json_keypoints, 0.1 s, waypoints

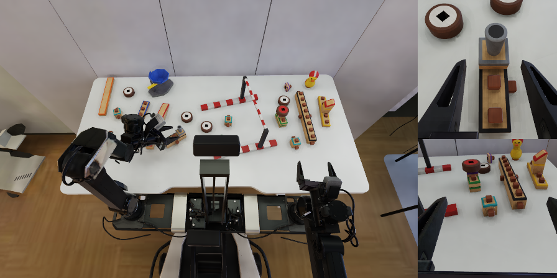R 120 -334 133, 100 -2 -1, -2 -100 -4, 96. L 279 176 64, 51 -71 -50, -82 -58 -1, 53. Camera -173 1 859, 47 3 -88, 3 -100 -2
{"right": {"points": [-0.4, -331.1, 133.9, 120.8, -275.7, 135.2, 118.2, -391.8, 130.7]}, "left": {"points": [218.0, 260.5, 123.5, 249.2, 154.8, 63.8, 308.3, 196.8, 64.3]}}

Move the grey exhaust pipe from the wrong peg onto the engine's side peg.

{"left": {"points": [222.3, 251.6, 116.5, 253.8, 145.9, 56.8, 312.6, 188.9, 56.3]}}
